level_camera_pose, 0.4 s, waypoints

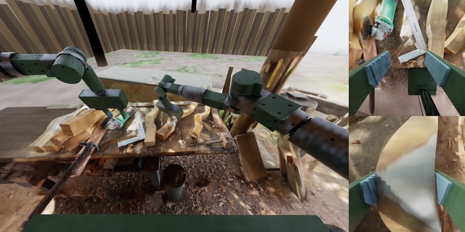R 2 496 586, 25 88 41, 85 0 -52, 56. L -278 347 419, 0 97 25, 100 0 0, 61. Base. Head 0 40. Camera 544, 0 64 77, 100 0 0
R501624397525588541585500448056 L430587355500597525600500500061 B500500500 E500500

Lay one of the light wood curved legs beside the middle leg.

R500622396525588541585500448015
